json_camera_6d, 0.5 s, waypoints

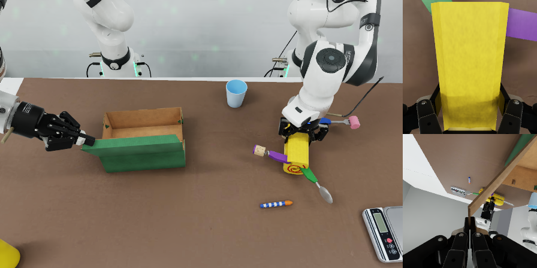R -269 16 754, 88 34 34, -7 -60 79, 3. L 308 26 1016, 1 59 81, -98 -15 12, 69. Camera 896, 0 -59 -81
{"right": {"position": [-0.269, 0.016, 0.754], "rotation": [-0.472, 0.723, 0.505, -0.074, -0.603, 0.794], "gripper": 0.003}, "left": {"position": [0.308, 0.026, 1.016], "rotation": [-0.193, 0.794, -0.577, -0.981, -0.151, 0.121], "gripper": 0.069}}

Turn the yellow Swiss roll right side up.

{"right": {"position": [-0.265, 0.006, 0.766], "rotation": [-0.460, 0.870, 0.177, -0.050, -0.224, 0.973], "gripper": 0.001}, "left": {"position": [0.287, -0.031, 0.942], "rotation": [-0.270, 0.714, -0.645, -0.927, -0.375, -0.027], "gripper": 0.029}}
